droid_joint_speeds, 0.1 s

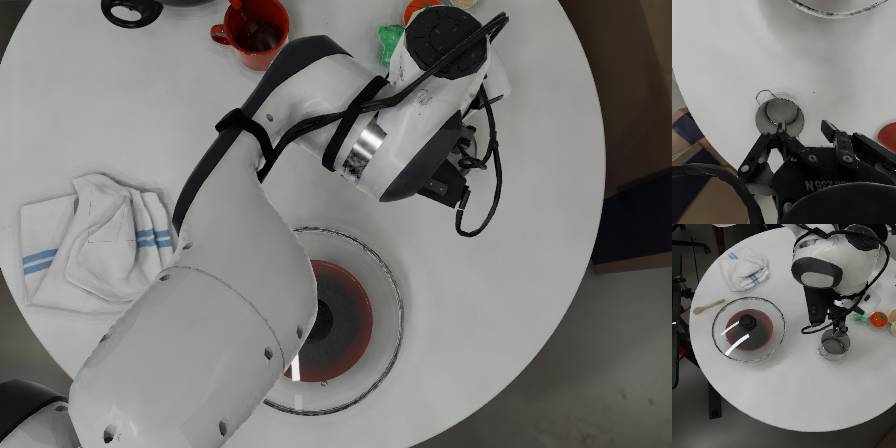R joints -13 54 -6 -71 3 127 -14, 725 -232 90, 1 -4 -100, 8 100 -3, 61. Camera 478 -192 979, 12 3 -99, 30 -95 1

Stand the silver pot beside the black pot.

[0.00, 0.01, 0.00, 0.02, 0.00, -0.01, 0.01, 0.28]
